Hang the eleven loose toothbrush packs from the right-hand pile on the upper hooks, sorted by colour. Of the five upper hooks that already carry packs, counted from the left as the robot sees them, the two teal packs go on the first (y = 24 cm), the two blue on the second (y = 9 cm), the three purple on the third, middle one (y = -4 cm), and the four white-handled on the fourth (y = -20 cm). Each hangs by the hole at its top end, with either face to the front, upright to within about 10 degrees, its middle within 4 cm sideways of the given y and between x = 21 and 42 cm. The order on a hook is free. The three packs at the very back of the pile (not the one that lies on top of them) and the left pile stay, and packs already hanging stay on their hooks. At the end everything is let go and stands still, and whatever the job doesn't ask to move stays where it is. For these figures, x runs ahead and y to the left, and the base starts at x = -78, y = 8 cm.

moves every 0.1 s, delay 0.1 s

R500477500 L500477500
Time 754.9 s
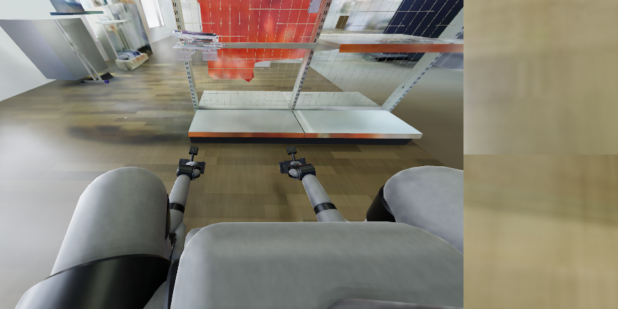C547 R582662381513567573597478503089e573607264 L441662381488567573598520497089e451607265

R499454500 L501456499
R498441503 L500443501
R501443502 L499445499
R501445501 L500448498
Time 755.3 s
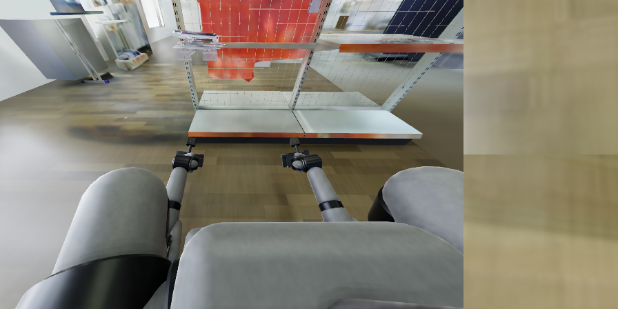C547 R582645380513567573597478503089e576607263 L441645381488567573598520497089e448607264

R500442502 L501446500
R499441502e503492515 L501444501
R498441503e503490518 L501444501
R500442502 L501444501
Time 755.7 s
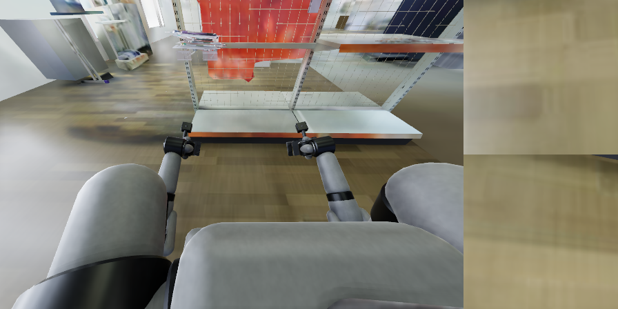C547 R582623379513568572597478503089e578604267 L441623380487567573598520498089e445603267

R499441503500500501500 L502444501
R497440503 L503443501
R497438503 L502443501
R497439502 L503443501
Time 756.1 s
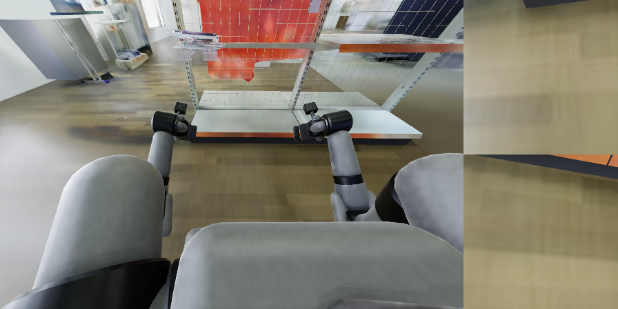C547 R582601379513569571598479503089e581597275 L440600380487567573598520499089e442597275

R502440502503499499500 L503443501
R505462501500501499500 L496463499e488465507
R505461501501500499500 L494460500500500502500
R501472500498502500500 L501475499497499500500
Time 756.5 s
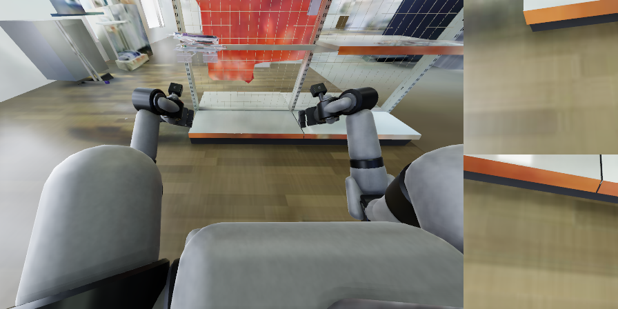C547 R586581382511566574598479505089e592585283 L444580381487565574598520499089e441585282

R500462500500499500500 L501466500500502500500
R499469499498501501500 L500473498497499500500
R501459501501499500500 L501464499500502499500
R501469500500501500500 L503472498497499499500
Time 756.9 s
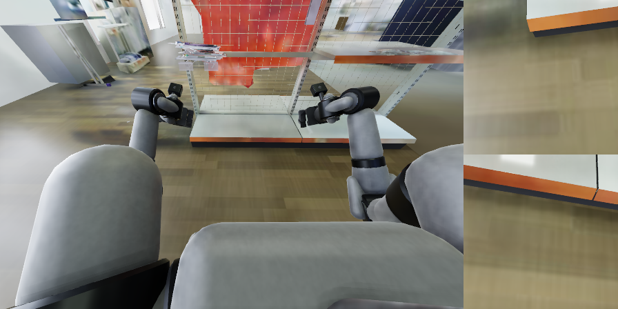C546 R585580383510567574598479506089e592583283 L444579382489566574598520497089e440584283

R500481499498503500500 L501484499497498500500
R500470500500501500500 L501472500499500500500
R499475499498501500500 L503478498497499500500
R500461500500499500500 L501465499500501500500
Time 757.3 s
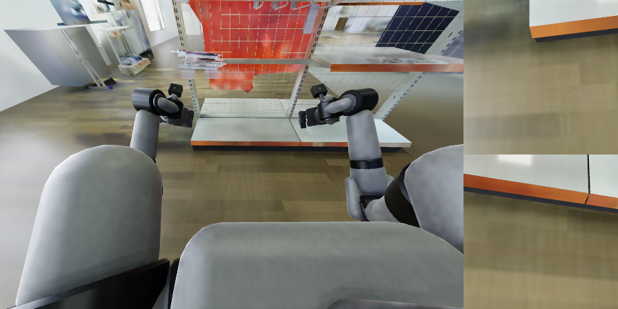C546 R584583381511567574598480504089e589586282 L442582381488566574598520498089e439585282

R499469499498501500500 L501472498498499500500
R500459501501499499500 L501464499500502500500
R500469499498502499500 L501471499497499500500
R501460501501499500500 L500462500500501500500
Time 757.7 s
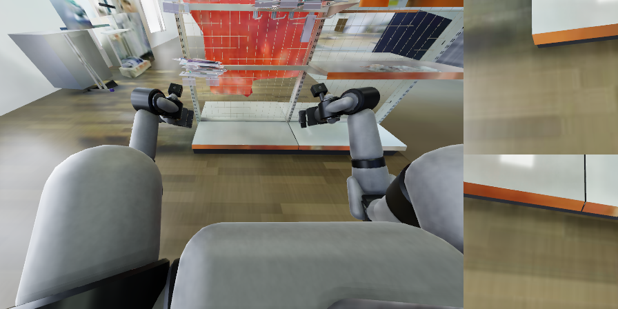C546 R583579379510567574598479505089e589582280 L441578379489566574598520497089e437583279

R500469500500501500500 L501472499499500500500
R499480499498503500500 L501483498497497500500
R499468500500500500500 L500472499499500500500
R498474498497501500500 L504477498497499500500
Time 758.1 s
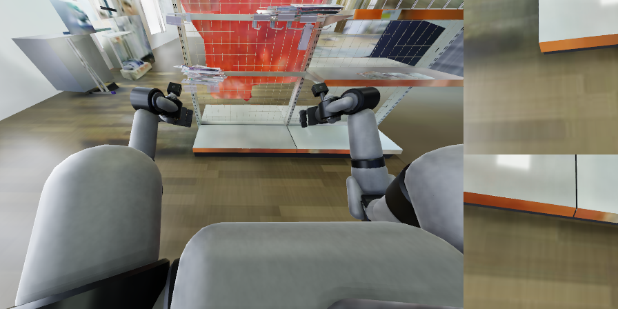C546 R587586381511567574598479504089e592589282 L444585381488566574598520498089e441589282

R499461500501499500500 L501463500500501501500
R499469499498502500500 L502472498497499500500
R500460501501499500500 L502463499500502500500
R500469500500500500500 L500472499499500500500
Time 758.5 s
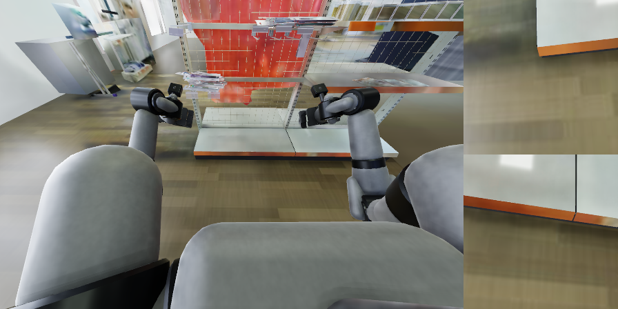C545 R584580382510567574598480505089e590584283 L442579381489566574598520497089e438583282

R499480499498503500500 L501484498497498500500
R500469500500500500500 L500471499499500500500
R498474499498501501500 L503476498497499500500
R499460501501499500500 L501464500500501500500
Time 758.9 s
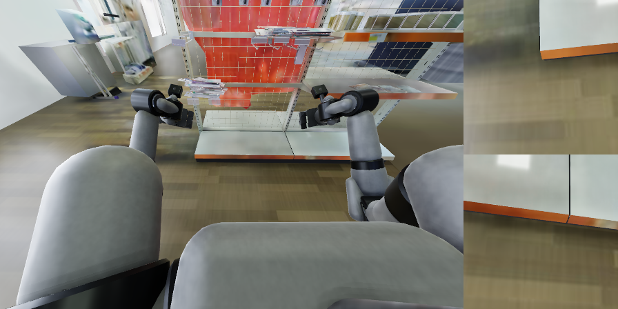C546 R588581381511567573598479504089e593584282 L445580381489566574598520497089e442584282

R497469500498501500500 L501472498498498500500
R500460501501499500500 L501463500500501500500
R500469500500501500500 L500472499499500501500
R499481499497502500500 L501484498497498500500
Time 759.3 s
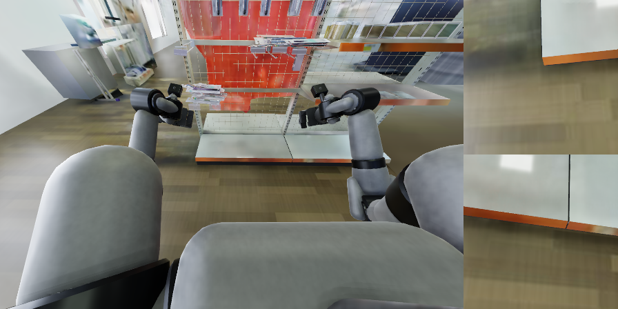C546 R586581380509567574598480506089e592584281 L444580379489566574598519498089e440584279

R500469500500500500500 L500471499499500500500
R499474498498502500500 L504476498497500500500
R500463500500499500500 L501464500500501500500
R498470499498501500500 L501472499498498500500
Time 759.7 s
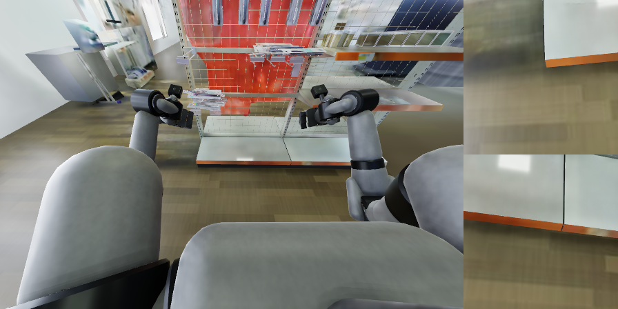C546 R586581382510567573598480505089e591584282 L443580381489566574598520497089e440584282

R501460500501499500500 L501463500500501500500
R501469500500501500500 L501472499499500500500
R500481499498503500500 L501483498497498500500
R500469500500501500500 L500471499499500501500
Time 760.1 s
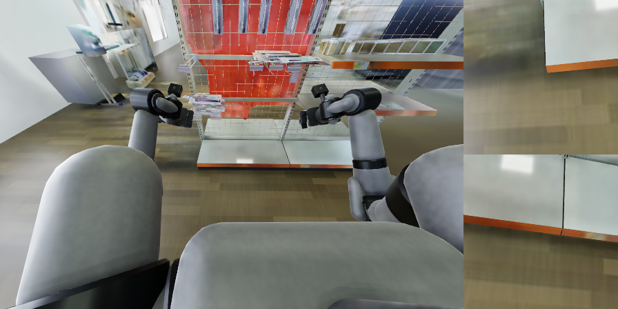C546 R585581381510567573598480505089e591584282 L442580380488566574598520498089e439584280

R497474499498501500500 L503476498497500500500
R499461500501499500500 L501464499500502500500
R499469499498501500500 L502472498498499500500
R499460501501498500500 L501463500500501500500
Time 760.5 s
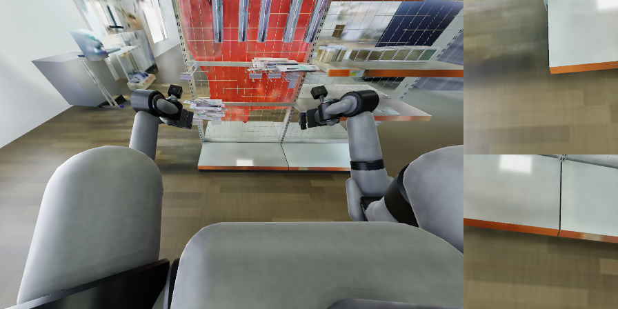C546 R585582380510568573598481505089e590585281 L442581380488566574598520497089e439584281

R500469500500500499500 L501472500499500500500
R499480499498503499500 L502484498497498500500
R499468500500500500500 L500472499499500500500
R497474499498501501500 L504477498497500500500
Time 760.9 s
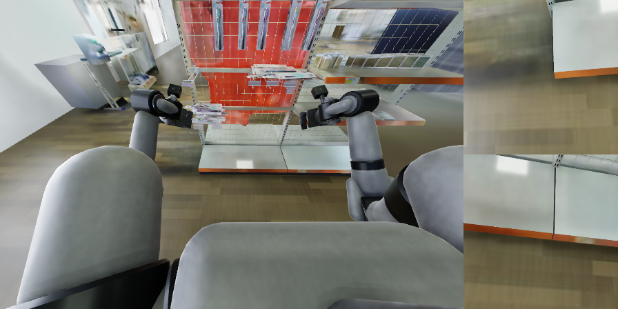C546 R589585377511568573598480504089e594587278 L446584377488566574598520498089e443587278

R500460501501499500500 L501464500500501500500
R500469500498502500500 L501472498498498500500
R502459501501499500500 L501463500500501500500
R501469500500501500500 L501471499499500501500
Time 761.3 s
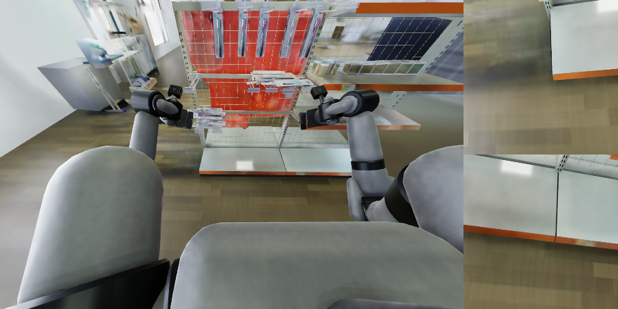C546 R587585379509568573598481506089e593588280 L444584378488566574598520498089e441587279

R500480499498503500500 L501483498497498500500
R499469500500500500500 L500471499499500500500
R498475498498501500500 L504477498497500500500
R499462500500499500500 L501464499500501500500
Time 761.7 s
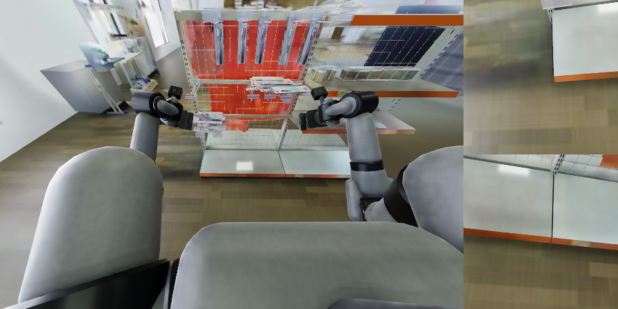C546 R586584381511568573598480503089e590587281 L443583382489567574598520497089e439586282

R499468500498501500500 L501472498498499500500
R499482500 L502485498497498500500
R500491499 L501494499497498501500
R498498499e499499501 L504500499e499498500
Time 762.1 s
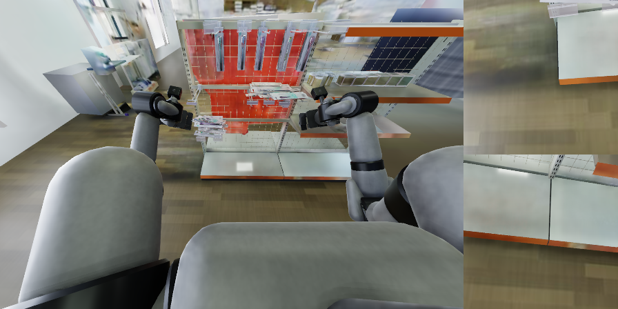C546 R586585381510568572598480505089e591588282 L442584380486566573598521500089e441588280

Re501504501 L501503499e497503501
Re501506502 L501504499e497505501
Re501506502 L501504499e497506501
Re502506502 L501503499e497506501
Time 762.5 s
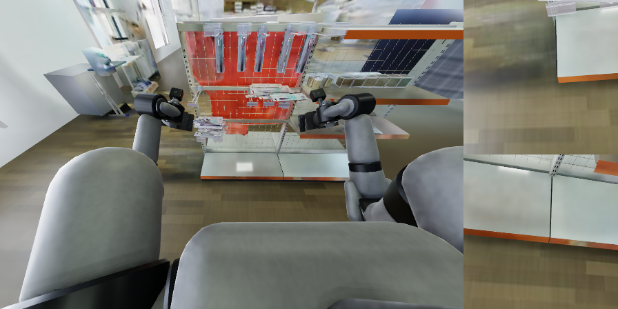C546 R585586382510569572598480505089e590586283 L442584381486567573598521500089e441586281

Re502506502 Le497506501
Re502506502 Le497505501
Re502506502 Le496505501
Re502506502 Le496505501
R494494496502497502500 L504494499500506505500
R488490492505494505500 L509489499500513510500
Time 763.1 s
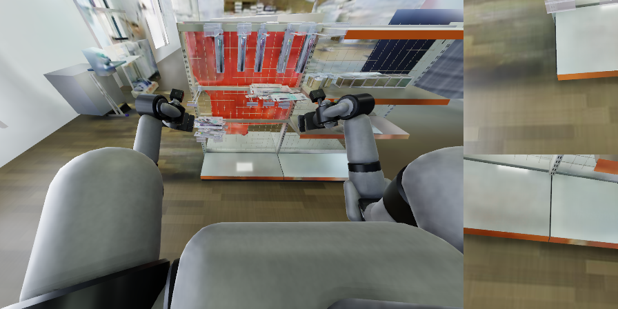C546 R585586382511569572598480504089e590587282 L442586380486568572598522498089e439585281

R483487490506491507500 L509483499501516513500
R483486491506491507500 L509476501502516513500e468467496
R483485491506491507500e500507490 L509478501501515513500e472465497
R482485491506491507500e499507489 L509480501502515513500
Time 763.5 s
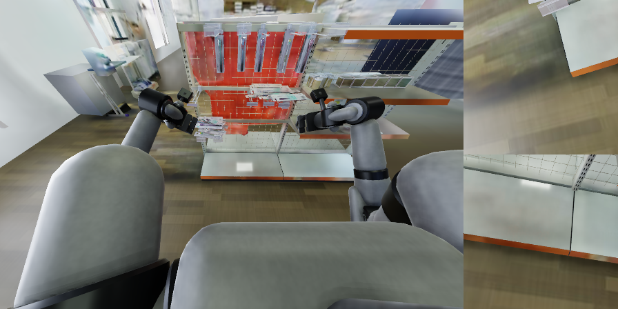C546 R579582378498565576598488514089e591589278 L446582380489568573590537479089e428575278

R484486490506492506500 L509479501502516513500
R482487489506491507500 L509479500501516513500
R483485490507491507500 L508478500501515514500
R482486490506491507500 L509477500502515513500
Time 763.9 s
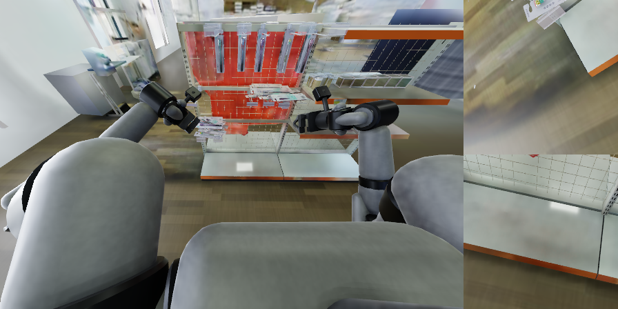C546 R573578374484558580597495523089e592592274 L450577380493566575575552460089e418559277

R481486490506490507500 L510478500501516513500e488445493
R481485490506490506500e512497486 L509478500501516513500e492446493
R482485489506491506500e521491483 L506476501502515513500
R485485489506492505500 L505475502502514513500
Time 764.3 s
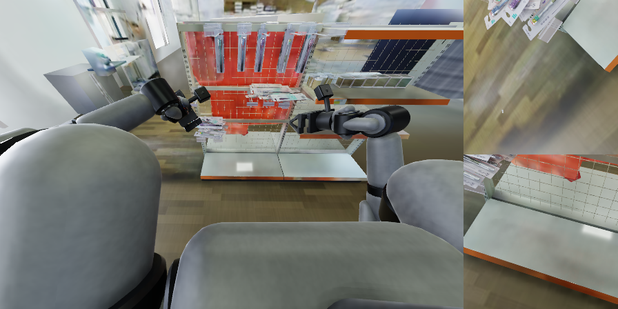C546 R565574370468549581593503535089e595591269 L456572379498566575554564445089e414541274

R486486489506492505500 L509480499500515513500
R485487488506492505500 L510480500501515513500
R485488488505492504500 L509479500501515513500
R485491488504492503500e552415474 L511480499500516513500e502471492
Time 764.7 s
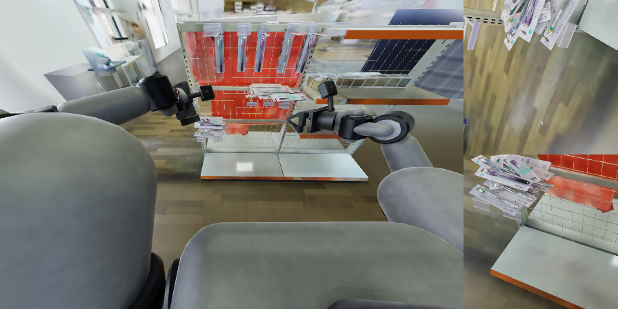C546 R559568367455537581589508546089e610579259 L459566379502565576529572437089e414530272

R484492487504491503500 L510481499500515513500e503472491
R479497486503489503500 L508479500501515513500
R476501485502489506500 L508481499503514513500
R479496485503490507500e502491490 L506488497504512514500
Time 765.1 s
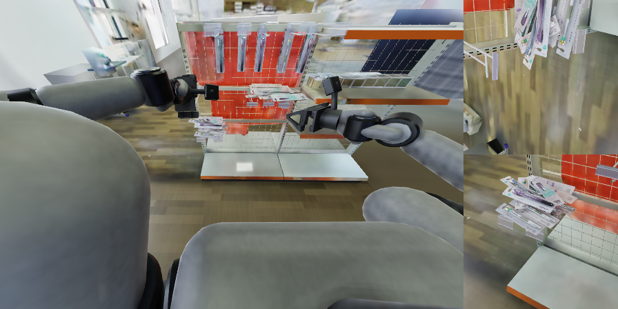C546 R555562363445529578583509555089e623557252 L464559379506565576501576435089e415521269

R479492486504490506500 L507493496505511514500
R480495487504490506500 L509494495506511514500
R481491488505491507500 L508494495507511515500
R480488487505491507500 L507495495508511515500e502489492
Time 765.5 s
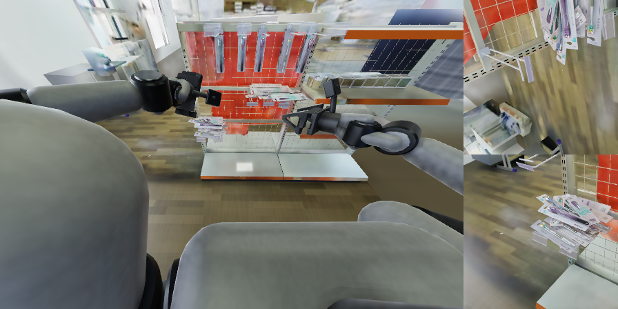C546 R549559358434519573575512565089e623556249 L466557379504559580476579443089e415519267

R478490486505490507500 L507494495508511515500e503488492
R479490486505490507500 L507489498509511515500
R479490486505490507500 L504487500510510515500
R479488486505490507500 L505494497508510514500
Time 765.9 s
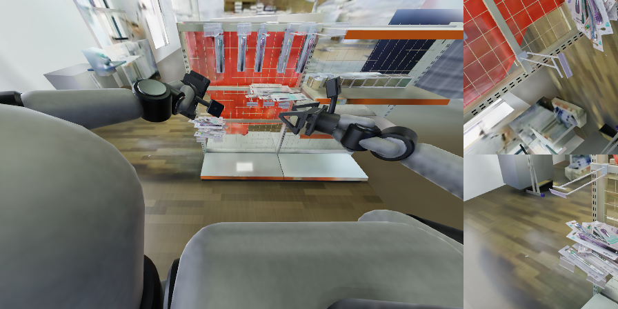C546 R542555354426507566567513573089e623555247 L469555377504551586451576457089e416516264

R479489485505489506500 L506496496507510514500
R479488485505489506500 L506494496508510515500
R480487486505490506500 L507493496508511515500
R480487485505490507500 L507494496508511515500e503490494
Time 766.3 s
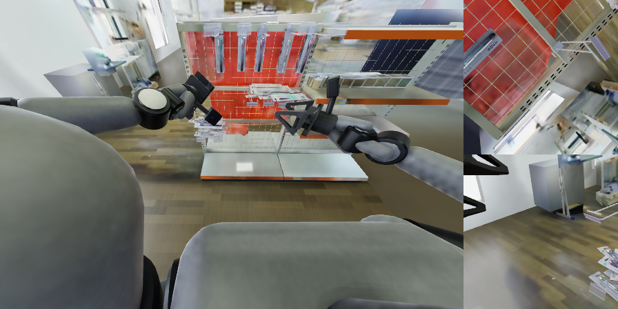C546 R536550350418496557556513582089e623554248 L471553376507542590431568474089e416515262

R480488485506490507500 L506494496508510515500e504489495
R480489485505490507500 L505490498509510515500
R479488485505490506500 L510488498510511514500
R480489485505490506500 L507495497508510515500
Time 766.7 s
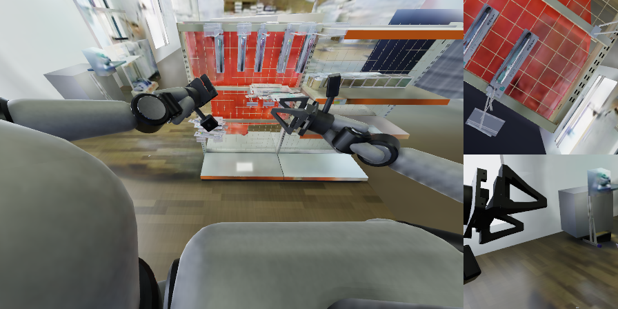C546 R530545346413484547546510588089e623552250 L474551375512533594416554493089e417512260

R480488485505489507500 L505498497507510515500
R481489485505489507500 L505494497508510515500
R481489486505490506500 L504494496508509515500
R482489486505491506500 L504496496508509515500
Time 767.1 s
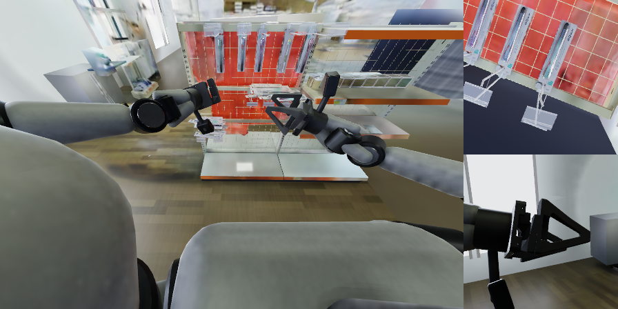C546 R524540340410474534534507594089e623548255 L477549373520525595407535511089e417511259

R488494491503494504500 L501498498504506509500
R490495492502494504500 L500498499503505508500
R490493492502494505500 L501497498505505509500
R489493492503494504500 L502496498505505510500
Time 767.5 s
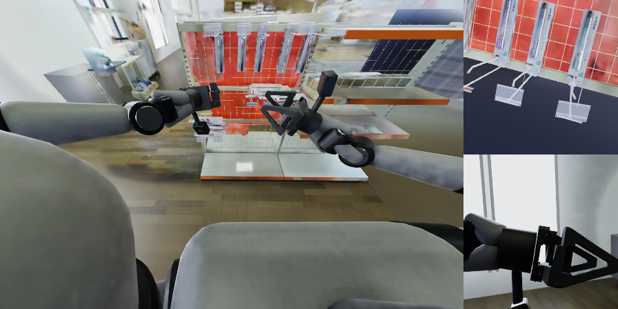C546 R519537337409467526526504597089e623544260 L479548373526521594405520522089e417511259

R493497494502496502500 L500499499502503506500
R495496495502496502500e498490509 L500498499502503505500
R495494494502496503500e498489510 L501498499503503505500
R491492492503495502500 L500499499503503506500
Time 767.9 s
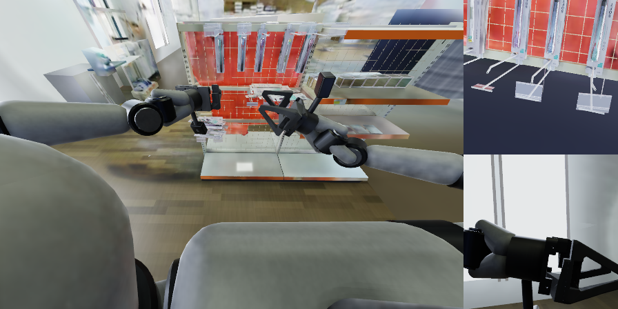C546 R518537336410463522522503597089e622541264 L480547372530519594405510528089e417510258

R490492490503495503500 L500499499503503506500e503494499
R492494492503495503500 L500499499502503506500e503494499
R493494493502496502500 L502494500503503505500
R496497497 L504492500503502502500
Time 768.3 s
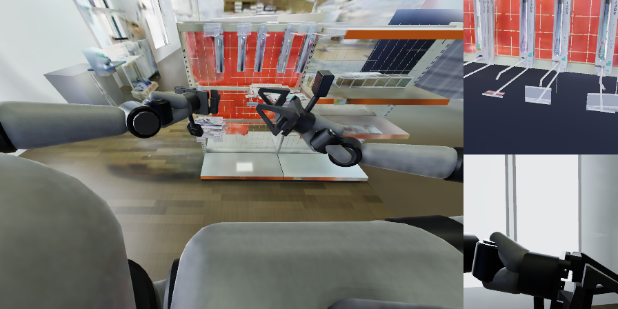C546 R515535334410460516517501598089e621538268 L479549371532519593405502532089e418509258

R498497498 L502497500
R499497498 L501498500
R499497498 L501498500
R499497498 L501498500
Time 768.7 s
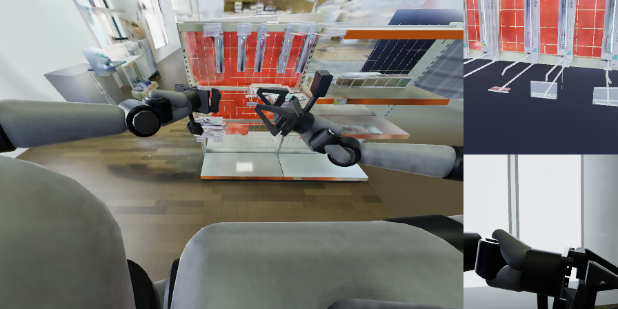C546 R514535334410460516517501599089e620537268 L480548371533518593406501533089e418509258

R499498498 L501498500
R500499498 L500498501
hold
hold
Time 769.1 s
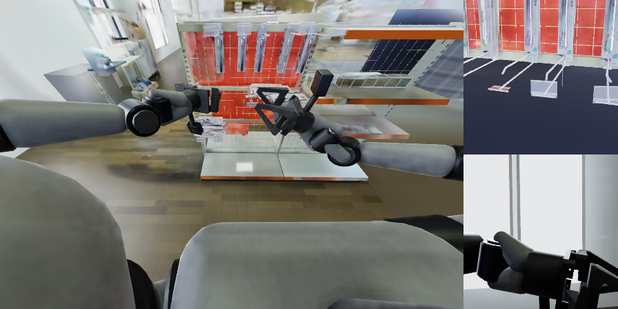C546 R514534333410459515516501599089e620537269 L480547371533517593406501533089e418509258

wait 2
B505499498
B509497496
B514495495
B517494494
B518493493
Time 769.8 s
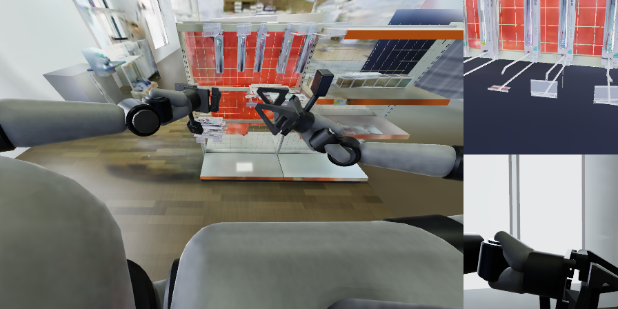C546 R515534334410459515516500599089e621537269 L480547372533517593406501533089e418509258

B519493493
B519493493
B519493493
B519493493
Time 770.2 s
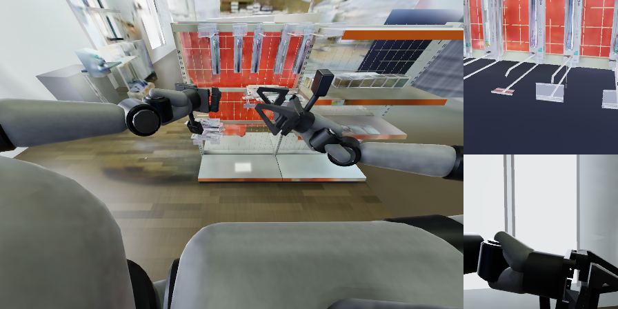C546 R516535333410459516517500599089e621538267 L482548372534517593406501534089e419510259

B518493493
B518493493
B518493492
B518493492
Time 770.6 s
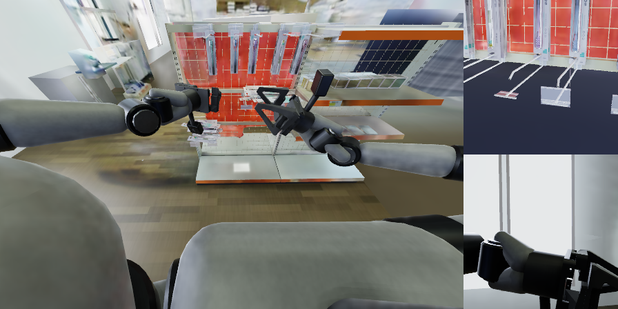C546 R516536334410459515516500599089e622538269 L482548372533517593406501533089e420510258

B519493492
B519493493
B519492493
B518492493
